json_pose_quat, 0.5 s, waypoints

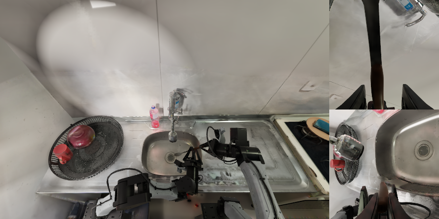R 251 -211 366, 42 69 -59, -3 -64 -77, 11. L 245 -167 337, 98 -17 13, 0 63 78, 39. Camera -59 -40 1013, 66 3 -75, 0 -100 -3
{"right": {"position": [0.251, -0.211, 0.366], "rotation": [0.413, -0.884, 0.107, -0.189], "gripper": 0.011}, "left": {"position": [0.245, -0.167, 0.337], "rotation": [0.702, 0.337, 0.566, 0.272], "gripper": 0.039}}

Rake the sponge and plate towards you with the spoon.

{"right": {"position": [0.262, -0.231, 0.384], "rotation": [0.405, -0.884, 0.106, -0.210], "gripper": 0.000}, "left": {"position": [0.208, -0.158, 0.328], "rotation": [0.697, 0.340, 0.567, 0.278], "gripper": 0.040}}
